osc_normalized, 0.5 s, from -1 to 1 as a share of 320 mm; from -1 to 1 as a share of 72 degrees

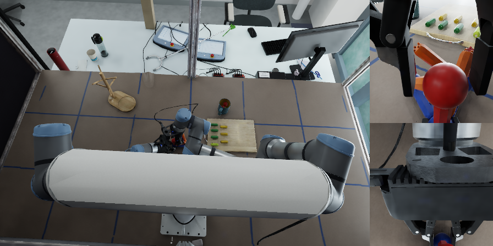R 402 86 105, -10 18 -98, 87 49 1, 49. L 400 90 20, 39 -67 -63, -86 -50 0, 34. Camera -144 5 1489, 44 1 -90, 4 -100 1

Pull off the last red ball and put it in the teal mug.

[-0.003, 0.000, -0.001, 0.000, 0.000, 0.000, -0.01, 0.000, 0.000, 0.001, 0.000, 0.000, 0.000, 0.99]
